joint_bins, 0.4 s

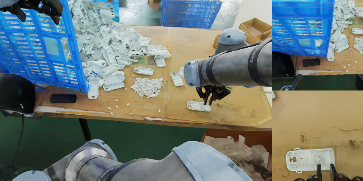R joints -72 -102 -122 -46 90 19, 489 -236 51, 0 0 -100, -3 -100 0, 18. L joints -45 -52 -109 -86 71 41, 371 308 441, 49 3 -87, 0 -100 -3, 88. Camera -119 2 714, 69 7 -72, 11 -99 1

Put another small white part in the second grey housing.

162 122 129 133 128 162 52 128 128 128 128 128 128 255
